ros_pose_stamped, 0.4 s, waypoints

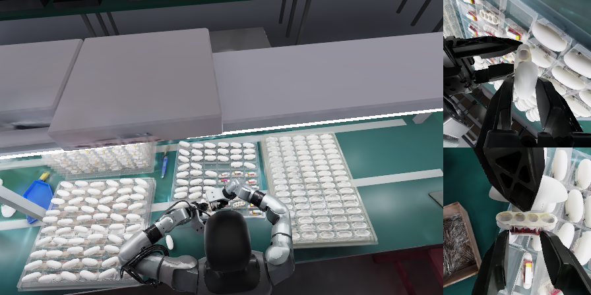R 288 53 95, -14 62 -77, 97 24 1, 32. L 273 89 128, 45 -44 -78, -18 81 -56, 22. Camera -89 20 1079, 57 -3 -82, -9 -100 -3
right_pose: {position: {x: 0.2883, y: 0.0528, z: 0.0954}, orientation: {x: -0.578, y: -0.742, z: -0.215, w: 0.264}}
right_gripper: {position: 0.0321}
left_pose: {position: {x: 0.2733, y: 0.0895, z: 0.1281}, orientation: {x: -0.155, y: 0.930, z: -0.271, w: 0.197}}
left_gripper: {position: 0.0222}

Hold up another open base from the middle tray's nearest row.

right_pose: {position: {x: 0.2859, y: 0.0565, z: 0.0965}, orientation: {x: -0.576, y: -0.742, z: -0.217, w: 0.266}}
right_gripper: {position: 0.0208}
left_pose: {position: {x: 0.2733, y: 0.0894, z: 0.1279}, orientation: {x: -0.155, y: 0.930, z: -0.270, w: 0.196}}
left_gripper: {position: 0.0160}
